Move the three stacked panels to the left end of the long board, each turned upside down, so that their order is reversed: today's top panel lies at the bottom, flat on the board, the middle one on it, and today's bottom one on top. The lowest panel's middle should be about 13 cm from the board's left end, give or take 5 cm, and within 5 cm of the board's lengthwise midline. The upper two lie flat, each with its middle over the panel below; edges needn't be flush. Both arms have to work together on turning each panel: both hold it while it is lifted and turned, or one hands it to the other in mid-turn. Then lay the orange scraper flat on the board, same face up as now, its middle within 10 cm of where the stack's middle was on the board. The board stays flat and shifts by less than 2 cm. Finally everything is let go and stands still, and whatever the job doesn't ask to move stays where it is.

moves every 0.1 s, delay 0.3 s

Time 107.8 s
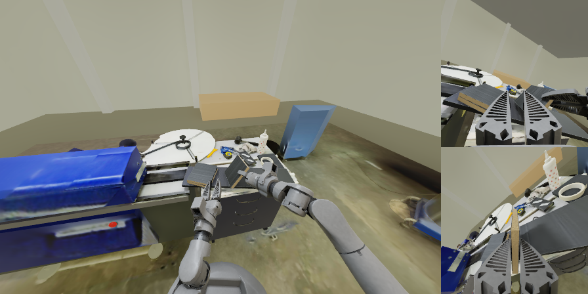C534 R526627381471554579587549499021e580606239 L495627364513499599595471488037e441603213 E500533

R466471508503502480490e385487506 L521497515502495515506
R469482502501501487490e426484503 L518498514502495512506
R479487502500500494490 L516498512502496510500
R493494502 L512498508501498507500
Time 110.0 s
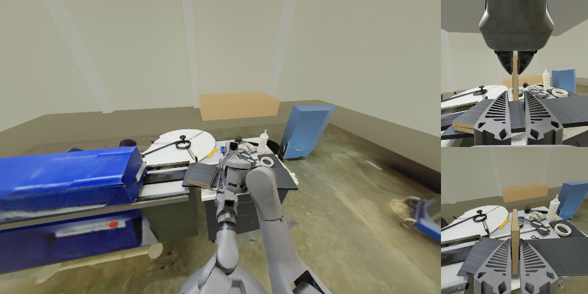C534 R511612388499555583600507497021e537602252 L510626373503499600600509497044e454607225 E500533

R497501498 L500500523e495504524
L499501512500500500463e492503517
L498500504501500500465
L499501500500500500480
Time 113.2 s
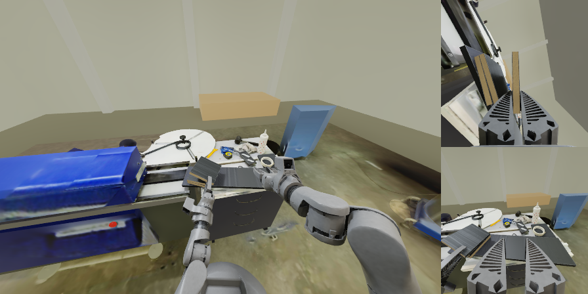C534 R556607362491545589600502509054e580603218 L481643376505501600519402500020e447606221 E500533

R526510489501497498500 L497506496500501491490
R518507493 L500502498500501496490
R512505495 L501501498
R507502498
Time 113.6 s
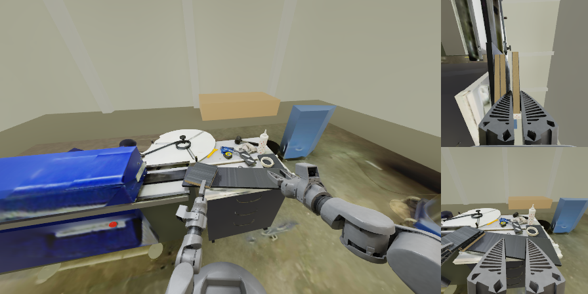C534 R568608358488543590599499513054e592595205 L478646374505501600501400501020e445605219 E500533

R504501499
hold
hold
R502499501
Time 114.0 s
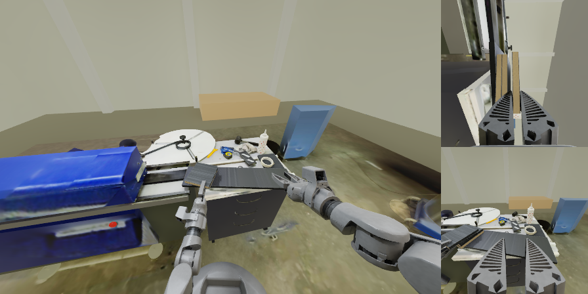C534 R570609356488543589599499514054e594592202 L478646374505501600501400501020e445605219 E500533

R502499501
hold
hold
hold
hold
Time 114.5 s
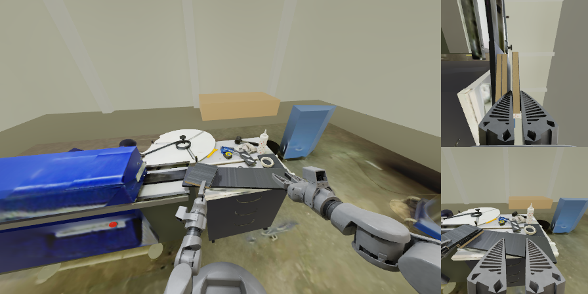C534 R570609357488543589599499514054e594592201 L479646374506501600501400501020e445605219 E500533

L498505501
L496509501
L497511501
L499509501
L500506501500500499528
L501502501500500499528
L501501501500500500524
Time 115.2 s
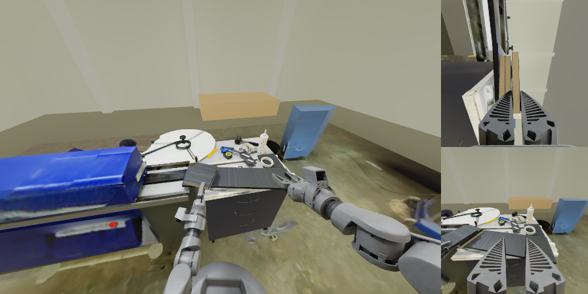C534 R570609357488543589599499514054e594592201 L477650374506501600501400501020e444606220 E500533

L501502500
L501503492
L500503485
L499502475
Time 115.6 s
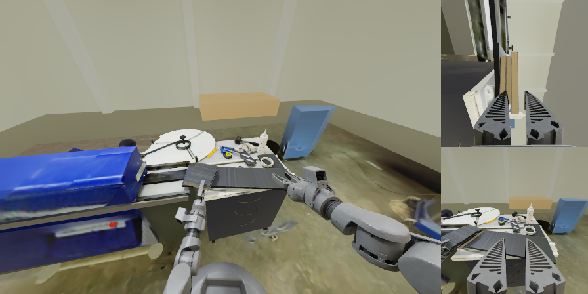C534 R570609357488543589599499514054e594592201 L477650374506500600500400500046e444606220 E500533

L499501468
L496497476499502500496
L492493488499503500500
L489490497499503501492
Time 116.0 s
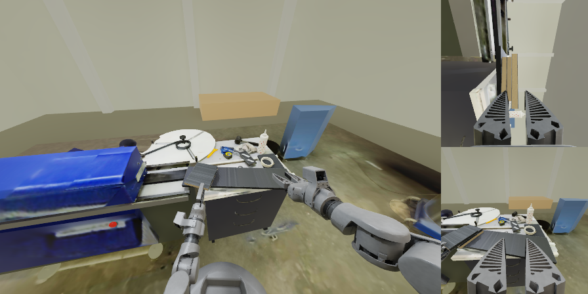C534 R570609357488543589599499514054e594592201 L476649365506500600500400500045e443604214 E500533

L490490501499503501495
L494494501
L499499500
L500502499
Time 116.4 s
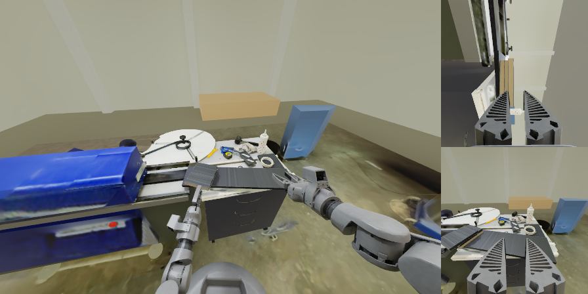C534 R570609357488543589599499514054e594592201 L472645364509501600500400501036e439601210 E500533

hold
hold
hold
hold
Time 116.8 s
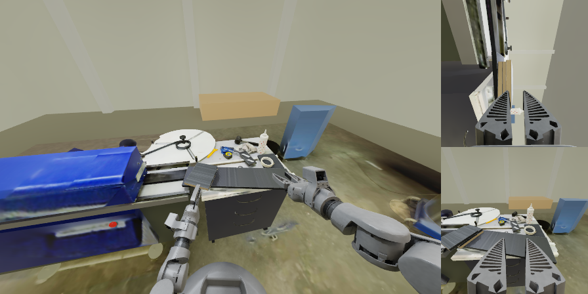C534 R570609357488543589599499514054e594592201 L472645364510501599501400501036e438601210 E500533

hold
L500500506
L499500511
L499500518
L500500521
L501499523
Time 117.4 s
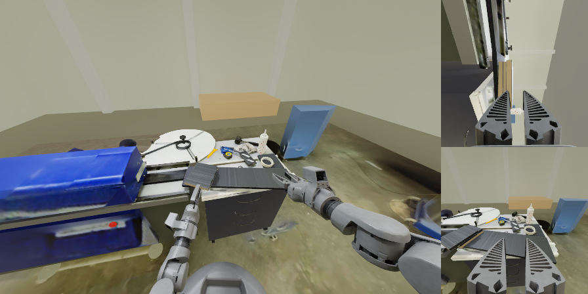C534 R570609357488543589599499514054e594592201 L472645366510501599501400501036e438602211 E500533

L500499524
L500499521
L500499518
L500494505
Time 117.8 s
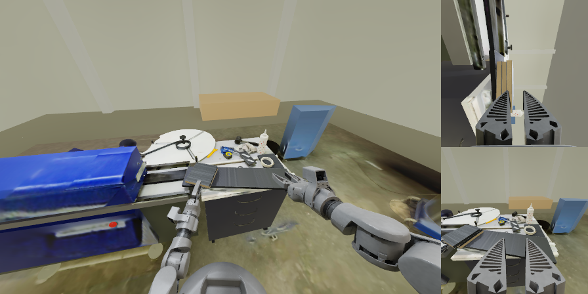C534 R570609357488543589599499514054e594592201 L472646375510502599501400502036e439604217 E500533

L500490493
L501485484500501501500
L501484480500502502500
L501484485499505509500
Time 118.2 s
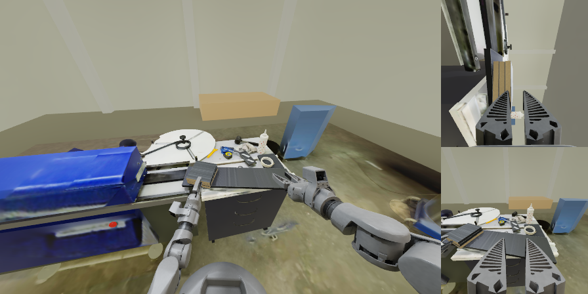C534 R570609357488543589599499514054e594592201 L472643377510501600500400501036e438604218 E500533

L501487492498508515500
L501483498498512522500
L502480500497516527500
L502480503497517529500
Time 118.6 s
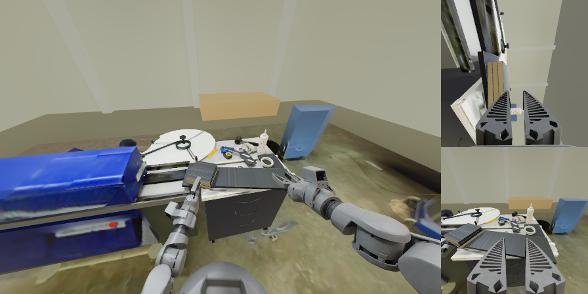C534 R570609357488543590599499514054e594592201 L472637372516504599511401502036e432601213 E500533

L504482504498516528500e455483513
L503490517498517529500e458487531
L502497530497518530500
L500501543497519533506
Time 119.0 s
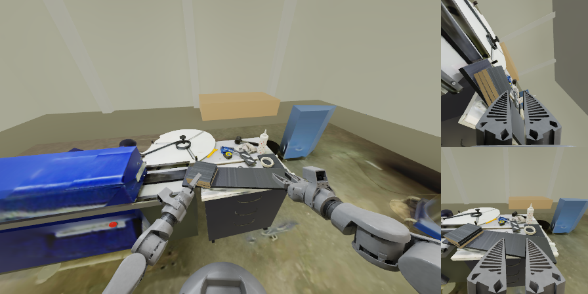C534 R570609357488543590599499514054e594592201 L471631374534519592552415499036e413594220 E500533

L497504551498519534506
L494504556498519535507
L490502558498519535500
L488498559499518534505
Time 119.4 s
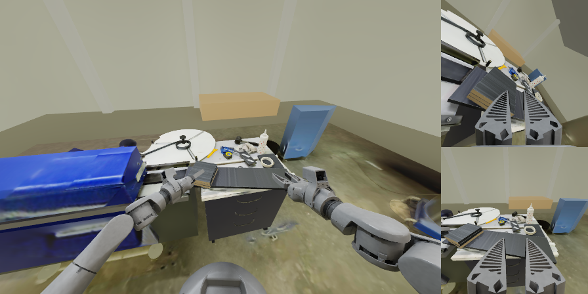C534 R570609357488543590599499514054e594592201 L473633386544539581579440486041e401588240 E500533

L486495559500516532500
L489490552501513525500
L491487544501510520500
L495489531500507513500
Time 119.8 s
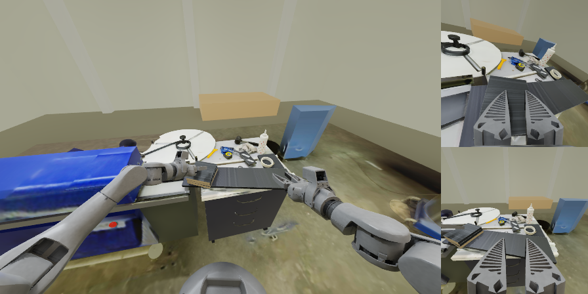C534 R570609357488543590599499514054e594592201 L473640404540562567591481464047e397576273 E500533

L498489521501504508500
L498493512501502504500
L500497504
L499499502
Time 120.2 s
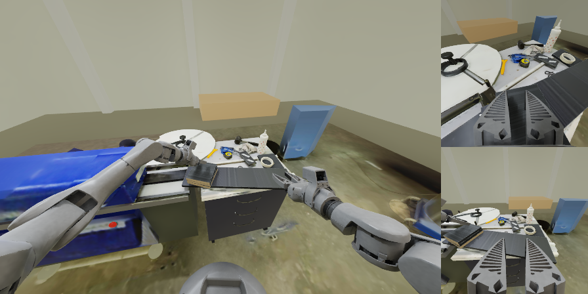C534 R570609357488543590599499514054e594592202 L471638417533570563589500454047e401567291 E500533

hold
hold
B507501500
B512501500
